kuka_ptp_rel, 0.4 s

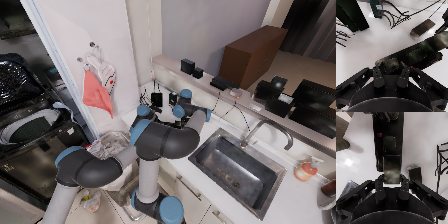R joints -230 -74 97 -113 -90 -103, 473 -604 104, 0 0 -100, 80 -60 1, 47. L joints -238 -42 61 -139 -92 3, 584 -445 86, 24 -45 -86, -88 -48 0, 53. Camera -185 -134 989, 65 -33 -69, -46 -89 0

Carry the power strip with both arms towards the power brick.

R: PTP_REL {A1 0.03, A2 0.62, A3 0.72, A4 -1.34, A5 0.00, A6 0.01}
R: GRIP(7.2)
L: PTP_REL {A1 0.01, A2 0.51, A3 0.45, A4 -0.96, A5 0.00, A6 -0.01}
L: GRIP(13.2)
